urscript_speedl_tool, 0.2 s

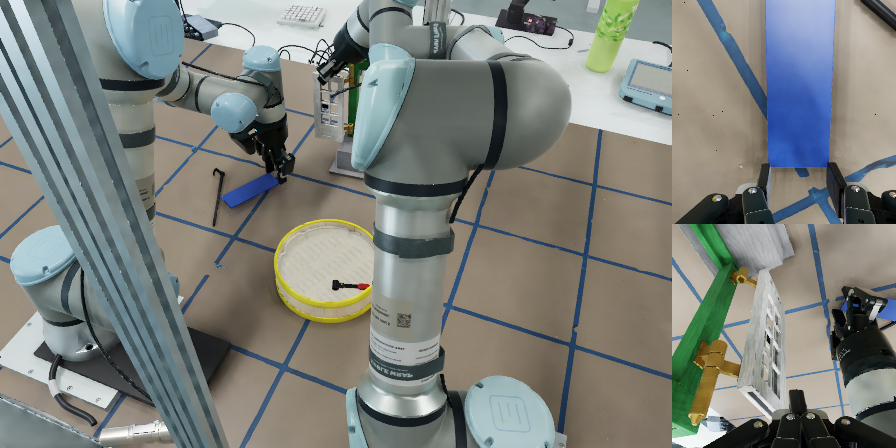R -27 669 1055, -46 82 35, -61 0 -80, 0. L -145 908 1015, 0 100 0, -64 0 77, 47. Camera 928, 0 73 68, 100 0 0

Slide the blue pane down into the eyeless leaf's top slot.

speedl(in_tool([-0.019, -0.038, -0.100, -0.31, 0.08, 1.04]), a=5) # right
rq_move(255) # right
speedl(in_tool([-0.039, -0.008, -0.203, -0.15, -0.56, -0.16]), a=5) # left
rq_move(236) # left
